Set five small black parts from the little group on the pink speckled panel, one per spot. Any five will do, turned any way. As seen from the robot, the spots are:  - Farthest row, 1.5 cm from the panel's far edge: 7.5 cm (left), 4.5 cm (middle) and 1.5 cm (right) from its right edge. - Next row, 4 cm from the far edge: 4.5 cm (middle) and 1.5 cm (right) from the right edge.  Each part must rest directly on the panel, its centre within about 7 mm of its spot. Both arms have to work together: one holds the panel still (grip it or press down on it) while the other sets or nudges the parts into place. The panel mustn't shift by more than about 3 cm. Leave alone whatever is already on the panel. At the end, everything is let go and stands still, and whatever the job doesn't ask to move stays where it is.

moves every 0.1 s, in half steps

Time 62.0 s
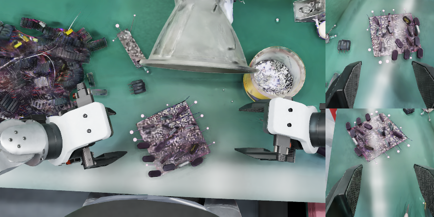C578 R534661279420559509513503599058e574630227 L488660276570568520528499404059e422613238

R503486510506500502500 L493500509
R501488508 L494500506
R500492506 L496500504
R500496502
hold
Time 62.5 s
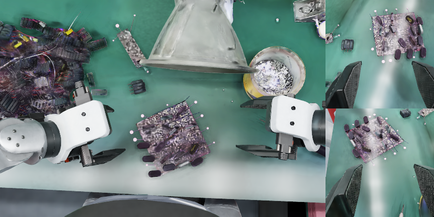C578 R534659280420559510513501599058e574630227 L487659276570568521529500404059e422613238

hold
hold
hold
hold
hold
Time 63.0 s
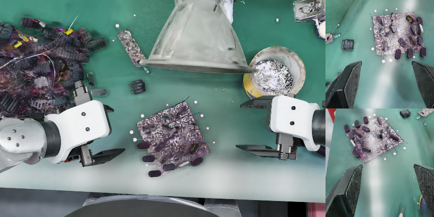C578 R534659280420559510513501599058e574630227 L487659277570569521529500404059e422613238

hold
hold
hold
hold
hold
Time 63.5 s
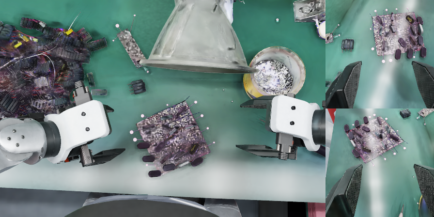C578 R534659280420559510513501599058e574630227 L487659277570569521529500404059e422613238

done
